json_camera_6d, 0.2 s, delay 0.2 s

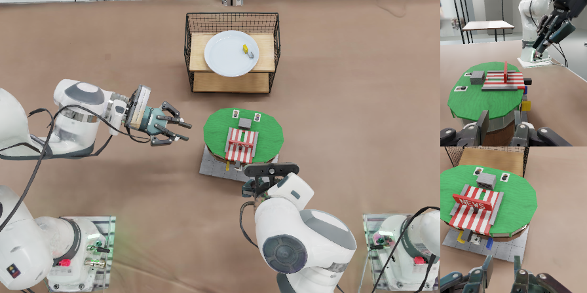R 127 89 834, 10 -25 96, 99 -5 -11, 28. L -101 -41 906, 92 29 27, -20 93 -30, 31. Camera 1065, -3 -32 -95
{"right": {"position": [0.127, 0.089, 0.834], "rotation": [-0.077, -0.967, -0.243, 0.992, -0.050, -0.114], "gripper": 0.028}, "left": {"position": [-0.101, -0.041, 0.906], "rotation": [0.334, -0.222, -0.916, -0.203, 0.932, -0.300], "gripper": 0.031}}

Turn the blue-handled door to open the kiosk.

{"right": {"position": [0.076, 0.109, 0.899], "rotation": [0.130, -0.928, -0.349, 0.981, 0.172, -0.093], "gripper": 0.028}, "left": {"position": [-0.102, -0.041, 0.906], "rotation": [0.335, -0.222, -0.916, -0.203, 0.932, -0.300], "gripper": 0.031}}
